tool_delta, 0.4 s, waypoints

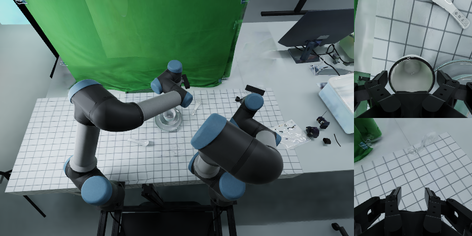R 405 918 589, 23 83 51, 91 0 -41, 42. L -7 1017 693, 0 100 0, 26 0 -96, 85. Camera 1088, 1 88 47, 100 -1 0

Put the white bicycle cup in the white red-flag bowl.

R499500500500500500501 L498500506500500500460
